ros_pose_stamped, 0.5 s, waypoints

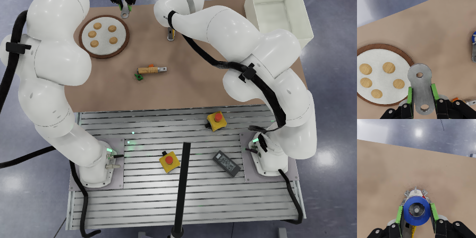R 603 10 133, 33 9 -94, 25 -97 0, 48. L 594 217 172, -1 -1 -100, -17 -99 1, 35. Camera -219 21 1083, 29 -1 -96, -6 -100 -1
right_pose: {position: {x: 0.6029, y: 0.0103, z: 0.1329}, orientation: {x: -0.977, y: -0.124, z: -0.174, w: 0.025}}
right_gripper: {position: 0.0477}
left_pose: {position: {x: 0.5939, y: 0.2170, z: 0.1718}, orientation: {x: 0.996, y: -0.086, z: -0.003, w: 0.005}}
left_gripper: {position: 0.0349}

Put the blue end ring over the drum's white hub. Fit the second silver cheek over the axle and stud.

right_pose: {position: {x: 0.6031, y: 0.0103, z: 0.1291}, orientation: {x: -0.976, y: -0.124, z: -0.174, w: 0.025}}
right_gripper: {position: 0.0072}
left_pose: {position: {x: 0.5939, y: 0.2169, z: 0.1717}, orientation: {x: 0.996, y: -0.086, z: -0.003, w: 0.005}}
left_gripper: {position: 0.0000}
